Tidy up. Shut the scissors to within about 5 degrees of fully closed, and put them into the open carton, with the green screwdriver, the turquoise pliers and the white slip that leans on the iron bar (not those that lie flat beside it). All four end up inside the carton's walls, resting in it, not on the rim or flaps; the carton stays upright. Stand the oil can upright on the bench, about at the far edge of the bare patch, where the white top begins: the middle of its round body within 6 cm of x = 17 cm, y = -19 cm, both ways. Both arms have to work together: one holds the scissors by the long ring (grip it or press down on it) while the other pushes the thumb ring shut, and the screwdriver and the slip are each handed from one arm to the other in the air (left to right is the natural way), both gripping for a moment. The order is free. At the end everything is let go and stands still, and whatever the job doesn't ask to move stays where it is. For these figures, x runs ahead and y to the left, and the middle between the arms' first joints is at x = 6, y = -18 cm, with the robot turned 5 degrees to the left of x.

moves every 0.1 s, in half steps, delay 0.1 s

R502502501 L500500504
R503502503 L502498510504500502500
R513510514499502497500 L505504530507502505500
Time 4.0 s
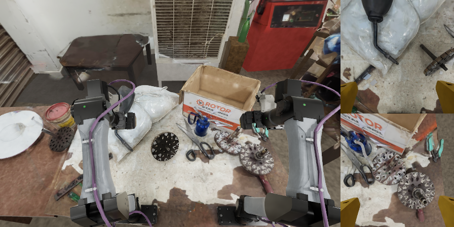C552 R586637348500589545600498503094 L448635345500588547600498503093

R521516522500504496500 L509508550508502508500
R542530540499508491500 L527522581512504514500
R560540554501512487500 L537530607517502516500
R579550564501514483500 L560542625523500518500
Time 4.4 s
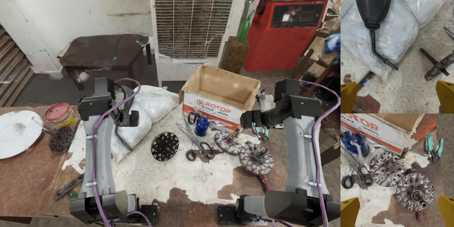C552 R588640351501590544600498501094 L451637352499587548600502498093

R591556571502514479500 L572542637531498520500
R599558568501516477500 L593540633536496517500
R603560565502516475500 L605536627541494515500
R606560558502516475500 L619532609547492511500
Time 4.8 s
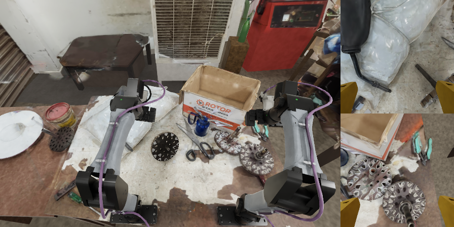C552 R599649359509591541600493494094 L463647366495584553599511492093

R608562552503516473500 L630532594549490508500
R607564545502514475500 L641530573552490500495
R605566540500514474500 L647528558554490497495
R595564538500510480500 L651526534554488490500
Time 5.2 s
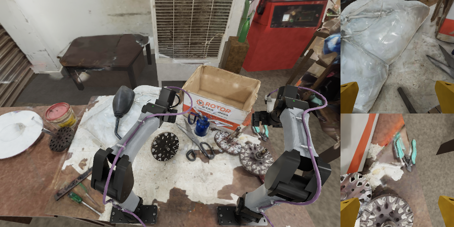C552 R615662366522590537597482485094 L489660379493573568597520489090

R584564538498508484500 L652524517556488485500
R569562538499504491500 L649522492555488478500
R556562537497500497500 L644522472555490473500
R545562537497496501500 L634518450553490468500
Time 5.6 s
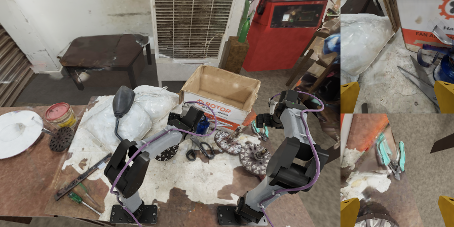C552 R626673370527590534596478481094 L516670377497558581598519490089

R536560537498494506500 L625516436551490463500
R529548538501492509500 L602510443544488462500
R523536542505492509500 L584506460540488463500
R518520540508492508500 L553500498531486468500
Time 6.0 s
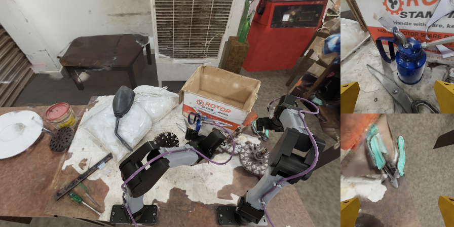C552 R631685373524593528596480483094 L537677365506542591599510488089

R514512534508492506500 L534500527522486474500
R512502529509494504500 L518496540515488480500
R510496524507494503500 L515490541511490485500
R508492521508496501500 L510476537511492485500
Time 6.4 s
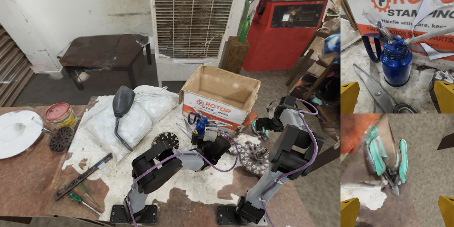C552 R632689375521593529597483484094 L543682365507535593599504491089

R508492521506496501500 L509470530510492487500
R507494518506496501500 L505482519508494492500
R508494517506496502500 L502492512503496497500
R508494517506496502500 L502494512
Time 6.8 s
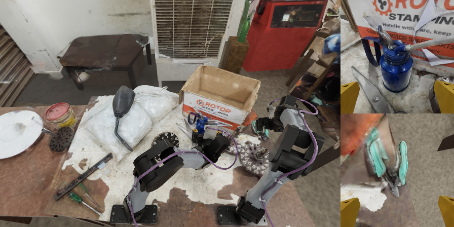C552 R632689376521593530597484485094 L544681368506533594600502493089

R508494517 L502494512
R506494516 L502494512
R506494516 L502494512
R504496510 L502494512
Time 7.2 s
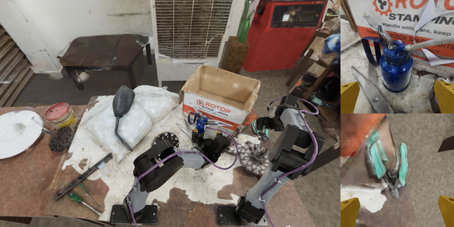C552 R632688376520593531598484485094 L544681368506533594600502493089

R505498509 L502492512
R503498508 L501490509
R503498508 L499488506
R503498508 L500490504
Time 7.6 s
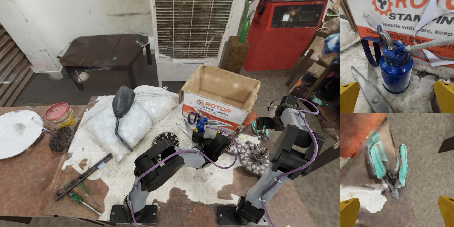C552 R632688377520593532598484485094 L544682369506533594600502493089

R503498508 L500490504
R505498509 L500490504
R503498508 L500490504
R504498506 L500492504
R503498503 L499492502
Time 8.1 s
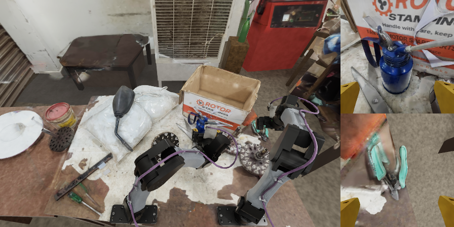C552 R633688377519593532598485486094 L544681369506533594600501493089

R503498503 L499496502
hold
hold
hold
hold
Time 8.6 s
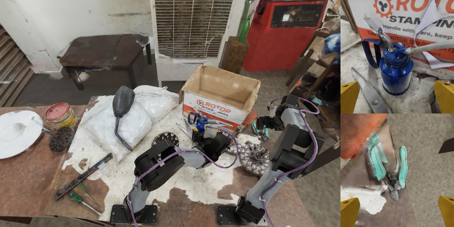C552 R633688377519593533598485486094 L544681369505533594600501494089

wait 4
R499502502
R499504502
R499514506498498504500 L500502504
R499524508499496508500 L501504509
R498542514496494514500 L500508522
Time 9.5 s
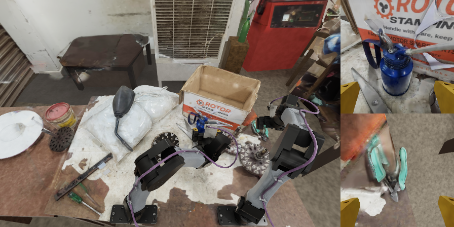C552 R633688378519593533598485486094 L544681369505532595600501494089

R497552516497492518500 L499512532500498500500
R495558522498490521500 L502516542
R489560521498490521500 L504518547
R489554517497492516500 L508518547499506502500
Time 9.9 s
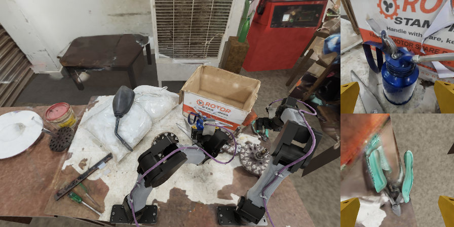C552 R634697382510594532599494489094 L542683375501531595600500499089

R489548515500492511500 L513516547499510502500
R491538511501496507500 L517514542499510502500
R495532511 L517512537497512501500
R495526507 L517508527497510501500
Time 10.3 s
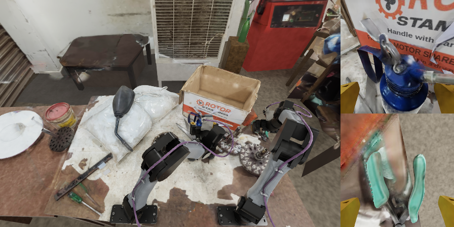C552 R633705384504595531600499492094 L542685383500531595600500500089

R495524502 L516508518497510501500
R492520499 L516506509497510503500
R491516496 L516506504497510503500
R490514493 L513504501497510503500
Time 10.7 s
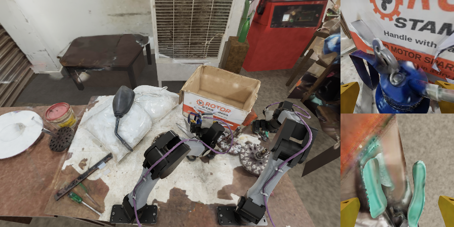C552 R634707385504594533600499492094 L542686386501531595600500499089

R489514491 L511504500497508503500
R489514491 L511504500499508502500
R489514491 L511504500499508502500
R489514491494498504500 L509504499497508501500
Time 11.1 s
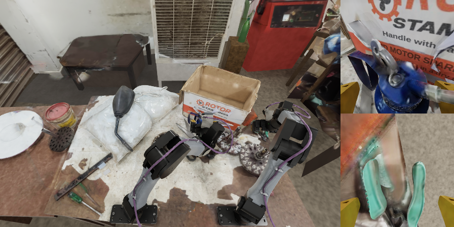C552 R634707386504594533600498492094 L543686387501531595600500499089

R489514491494498504500 L509504499497508501500
R489514491494498504500 L510504498497508501500
R489512491 L510504498497508501500
R489510491 L510504498497508501500
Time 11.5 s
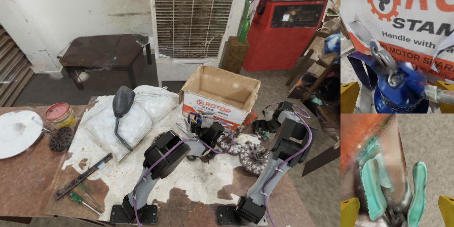C552 R634707386504594533600499493094 L543686387502531595600500498089

R489508491 L510504498497508503500
R489508491 L510504498497506501500
R489508491 L510504498497506501500
R489508491 L510504498497508501500
R489508491 L510504498497506501500
R489508491 L510504498497506503500
R489508491 L510504498497506501500
R489508491 L510504498497508501500
R491508492 L510504498497506503500
R493508491 L508504497497506503500
R495508491 L508506497497506503500
R494508493 L508506497497506503500
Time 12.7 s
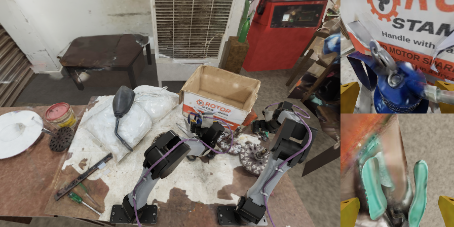C552 R634707385503595532600499493094 L543686387502531595600500498089

R494508493 L508504497497506503500
R494508493 L508504497497506501500
R494506493 L510504498497506501500
R494506493 L508504497497506503500
R494508493497500501460 L510504498497506503460
R496508494497500501460 L510504498497506501460
R496508494499500502460 L510506498497506503460
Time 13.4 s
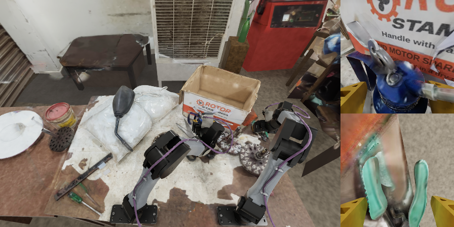C552 R634707385503595532600499493072 L543686387502531595600500498061

R496508494497500501460 L508506497497506503460
R496508494497500501460 L508506497497506503460
R496508494497500501460 L508506497497506503460
R496504494 L508504497497506503460
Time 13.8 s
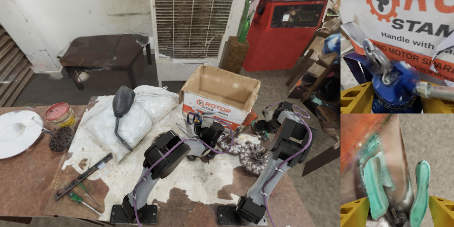C552 R634707385503595532600499493070 L543686387502531595600500498051

R496502494 L508502497497506503490
R497486492494502498490 L508490497497506503490
R496472490490502493490 L508478497497506503490
R497436486486504487490 L507454494497506501490
R500402485484504480490 L506428492499506502490
R507358494492504477490 L496404479497510501490
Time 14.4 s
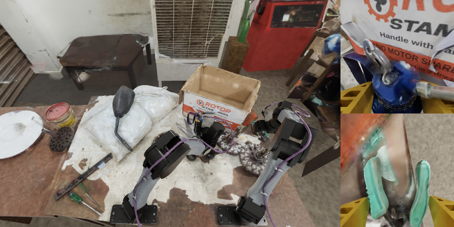C552 R632706384503596527600499493070 L543686387502533594600501498051

R513324499500506474490 L487380464498514499490
R516290498511506474490 L481374453495532496490
R516270494519508476490 L476376449494548493490
R504264480523506477490 L473398436492566494490
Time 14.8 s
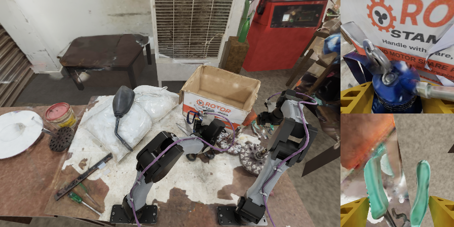C552 R634688386510596526599492494070 L542678383508539592599504489051

R496268468522506479490 L476420429490576498490
R481292468521502481490 L485436407494584498490
R470314474521500481490 L496440387498592495490
R447358508521490481490 L503444369504596491490
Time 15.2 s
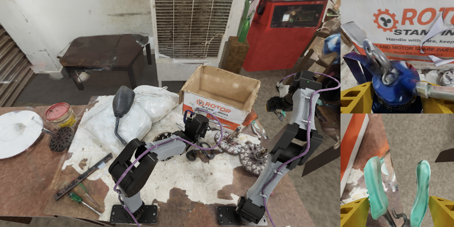C552 R634659387517591538599485492070 L533672374534549580592502460051

R429390544524482480490 L507442360507598488490
R409418581526474479490 L512450353513600486490
R401438606530472480490 L514458345513602486490
R398454622532470481490 L515476337512606488490
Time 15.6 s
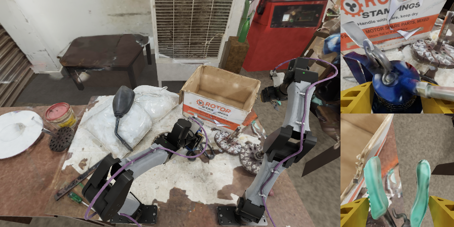C552 R621646395516586548598480503069 L529671356563552558569498427051

R398468633535470480490 L514486328511610489490
R393472630536470481490 L514502319511614489490
R386462625540472482490 L512514312509616489490
R397468615539476486490 L505514309505614483490
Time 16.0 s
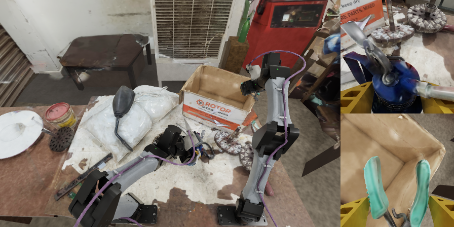C552 R601648412508581558595476521069 L529675336581554523529496404051

R413480607534480486490 L496508309502612475490
R452522588520488489490 L490492320498602464490
R480556578511494489490 L483482330495592456490
R508590558499500491490 L482486358492574457490
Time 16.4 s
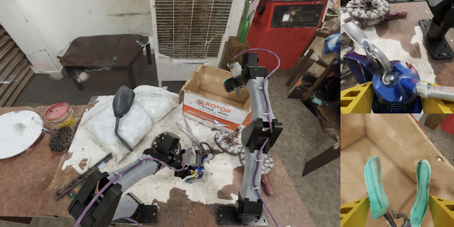C552 R585651424502577564591472532069 L528681317585552488489495401051

R524606547493502491490 L484492380490560461490
R532608537491504492490 L487496408490546467490
R533610534491504492490 L491502424488536473490
R537596526492506492490 L493502439489528476490
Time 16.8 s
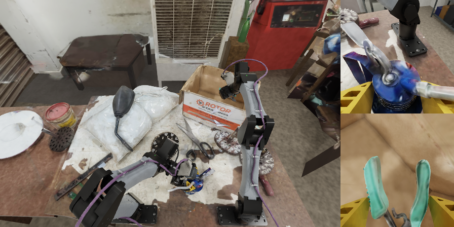C552 R584671429500583556589475537069 L526683305584543467465497406051

R537580525497506492490 L495502446489522476490
R536568522499506491490 L494508452488518482490
R534568521499506491490 L493514456488516486490
R531564520499504493490 L489518459488514493490
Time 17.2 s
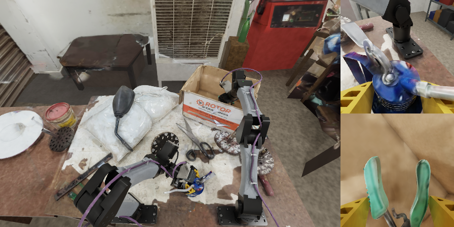C552 R587690430501589546589479539069 L527685303585536461458500409051

R532560518499504493490 L488520458489512495490
R531542515501506492490 L485520459487510499490
R527520518506506492490 L485520459487508501490
R524496521510504491490 L484520461486508503490
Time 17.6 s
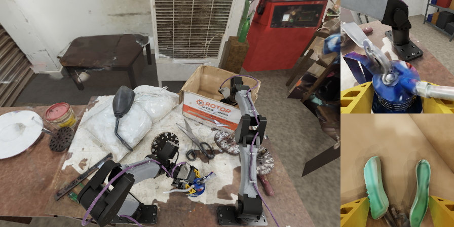C552 R588702429501592540589482541069 L528685302585533459456503410051

R522492520510504491490 L482518460488508503490
R521494518508504492490 L482518460487506505490
R522494516508506492490 L482518460487506505490
R522492516508506492490 L482518460487506505490
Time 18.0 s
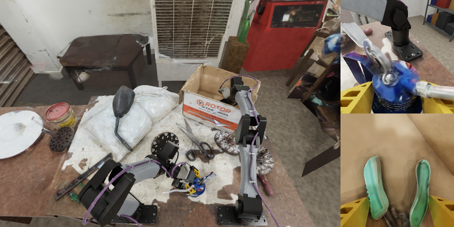C552 R589702429501591541589481541069 L528686302585532459456503410051

R522488516508506492490 L482518460487506505490
R522486516509506493490 L482518460487506505490
R522486516509506493490 L482518460487506505490
R522486516509506493490 L482518460487506505490
R522486516509506493490 L482518460487506505490
R522486516509506493490 L482518460487506505490
R519488512508504492490 L482518460487506505490
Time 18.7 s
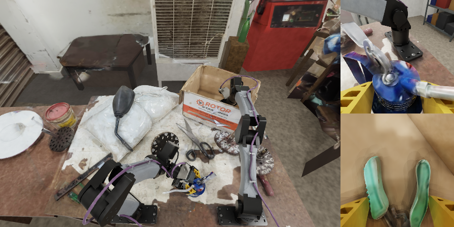C552 R589702430501591541589480540069 L528686302586531459456504410051

R514488508505504493490 L484518465486506507490
R508488506 L484518465486506507490
R502488505 L484518465485504509490
R500488504 L484518465485504509490
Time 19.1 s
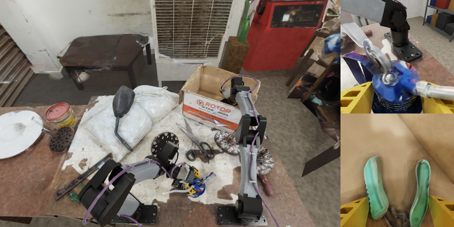C552 R591702431504590543589478539069 L528685302586531459455504411051

R500488504 L484518465485504509490
R500490504 L484518465486506507490
R500488504 L484518465486506507490
R500488504 L484518465486506507490
R500488504 L484518465485504509490
R500488504 L484518465485504509490
R500490504 L484518465486506507490
R500488504 L484518465486506507490
R500488504 L484518465486504507490
R498490504 L484518465486504507490
R498490504 L484518465485504509490
R498490506 L484518467487506510490
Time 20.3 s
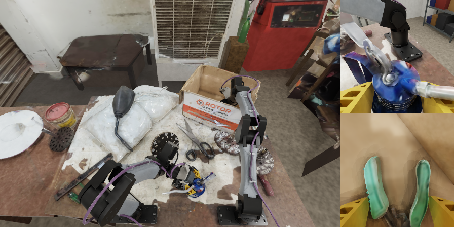C552 R592702431505590543589477538069 L528685302586530459455504411051

R498488504 L484518467487504510490
R498488506502500501514 L484518467487504510538
R498490506502500501514 L484518467487504510538
R498486504504500500512 L484518467485506509531
